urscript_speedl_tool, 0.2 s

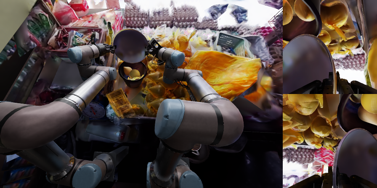R 20 573 601, -53 42 73, -84 -15 -52, 8. L -221 554 605, 46 50 73, -85 1 53, 8. Camera 817, -3 93 38, 100 4 0

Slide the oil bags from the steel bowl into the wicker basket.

speedl(in_tool([0.000, 0.007, -0.010, -0.01, -0.04, -0.06]), a=5) # right
rq_move(254) # right
speedl(in_tool([0.002, -0.004, -0.008, -0.01, -0.06, 0.02]), a=5) # left
rq_move(254) # left
